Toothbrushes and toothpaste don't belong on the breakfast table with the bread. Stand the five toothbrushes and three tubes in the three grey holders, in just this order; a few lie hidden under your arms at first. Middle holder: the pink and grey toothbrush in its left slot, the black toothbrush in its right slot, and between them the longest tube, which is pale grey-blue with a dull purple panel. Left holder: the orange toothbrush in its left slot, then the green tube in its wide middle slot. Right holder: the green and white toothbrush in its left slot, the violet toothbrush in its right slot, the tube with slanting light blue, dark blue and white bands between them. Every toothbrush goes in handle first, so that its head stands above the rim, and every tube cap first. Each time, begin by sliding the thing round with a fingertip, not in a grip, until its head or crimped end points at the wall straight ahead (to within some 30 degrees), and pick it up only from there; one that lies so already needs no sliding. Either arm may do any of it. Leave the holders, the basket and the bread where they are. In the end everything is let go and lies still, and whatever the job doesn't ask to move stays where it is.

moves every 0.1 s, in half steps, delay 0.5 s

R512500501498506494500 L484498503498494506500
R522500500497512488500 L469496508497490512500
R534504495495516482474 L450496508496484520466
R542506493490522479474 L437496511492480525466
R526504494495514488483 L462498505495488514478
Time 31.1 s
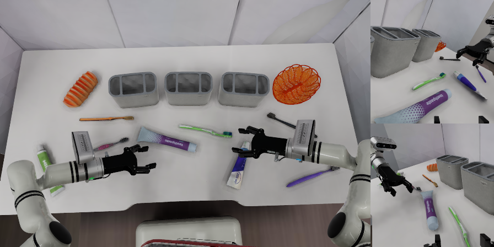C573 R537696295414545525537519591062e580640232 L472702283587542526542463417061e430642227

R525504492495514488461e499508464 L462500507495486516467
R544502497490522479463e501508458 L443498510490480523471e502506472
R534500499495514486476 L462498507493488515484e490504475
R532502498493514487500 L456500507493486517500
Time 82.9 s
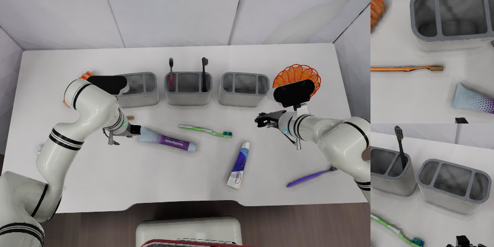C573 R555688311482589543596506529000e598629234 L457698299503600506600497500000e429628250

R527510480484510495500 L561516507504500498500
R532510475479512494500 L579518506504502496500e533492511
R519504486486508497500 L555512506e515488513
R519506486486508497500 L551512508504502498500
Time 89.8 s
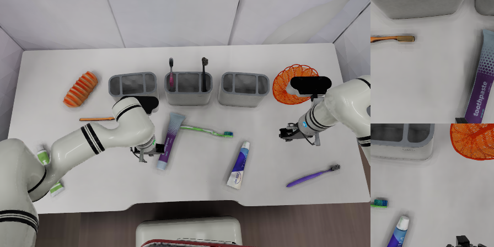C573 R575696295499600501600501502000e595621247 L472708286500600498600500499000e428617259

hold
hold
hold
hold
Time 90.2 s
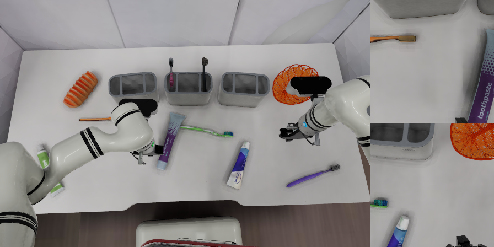C573 R575696295499600501600501502000e595621247 L471710286500600500600500499000e427618258

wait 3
L502514500
L502528500
L506530496
L512524495
L521512492
L529504490
L537500487
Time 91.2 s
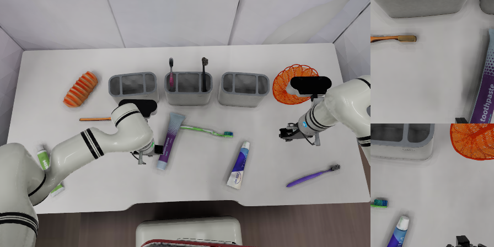C573 R575696295499600501600501502000e595621247 L471712286500600500600500500000e427619257

L539500485
L545498486
L549498486
L551498488
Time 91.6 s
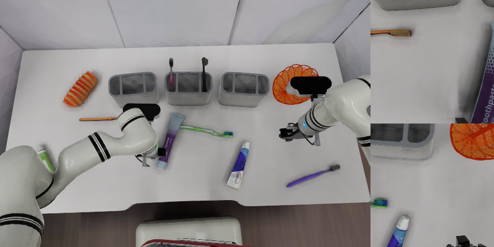C573 R575696295499600501600501502000e595621247 L473716285500600500600500500000e430621257

L551498490
L546496496
L540494497
L521484508502498500514
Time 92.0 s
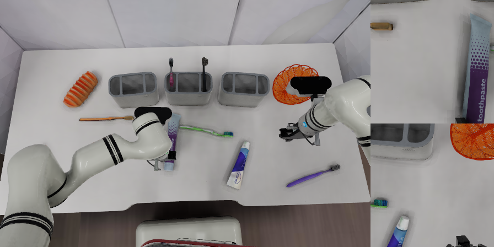C573 R575696295499600501600501502000e595621247 L482716282500600500600500500000e437622257

L504476520500498500511
L489462545500488500540
L483452564502478500537
L483448566502474502535
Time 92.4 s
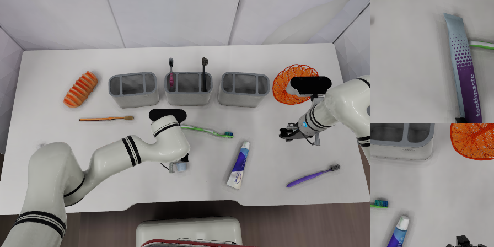C573 R575696295499600501600501502000e595621247 L491716281500600500600500500000e444622259

L487448559500472502517e510454527
L493468535500484500507
L497486516
hold
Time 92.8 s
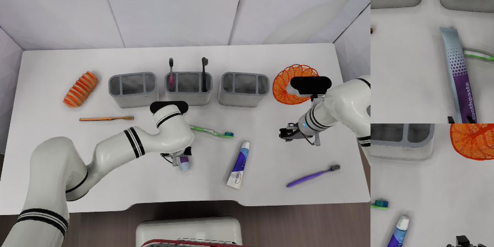C573 R575696295499600501600501502000e595621247 L491710287501600499600500506030e446619261

hold
hold
hold
L503510518504498496500
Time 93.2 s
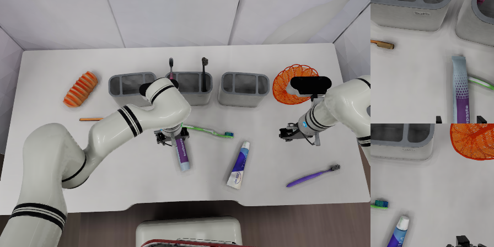C573 R575696295499600501600501502000e595621247 L489703296500600499598500520056e447612264

L508522531507496489500
L509538541509494483500
L512546545508492479500
L506550532505494486500
L505550514503496492500
L508542499
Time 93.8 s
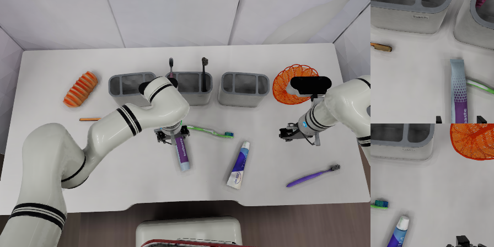C573 R575696295499600501600501502000e595621247 L489704298503600502598497521056e446613264

L506532496
L504520494498500500479
L506510496498500500479
L506504498500502500460
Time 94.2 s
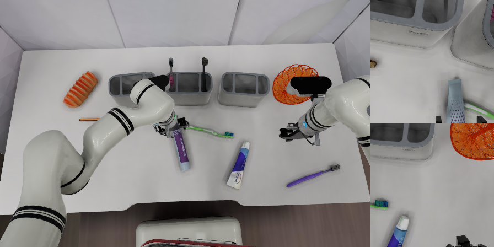C573 R575696295499600501600501502000e595621247 L490713307513599508596485524056e446616262

L506500498500502500462
L504500498500500500470
L504502498500500500470
L504502498500502500470
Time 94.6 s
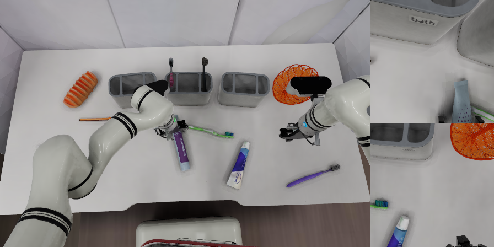C573 R575696295499600501600501502000e595621247 L490718307514599507596485525043e448618261

L502492498
L500482498
L496464502
L492450505
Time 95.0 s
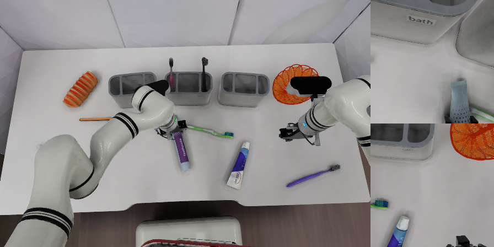C573 R575696295499600501600501502000e595621247 L491719307514599508596485525030e449618261

L492444505
L492444505
L492466505
L494488504
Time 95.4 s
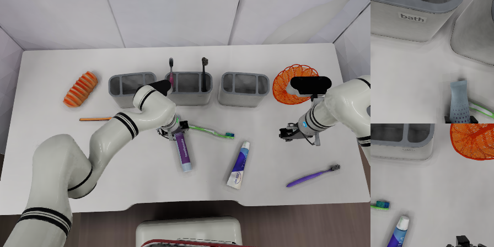C573 R575696295499600501600501502000e595621247 L492716306514599507596484524030e447618261

hold
hold
hold
hold
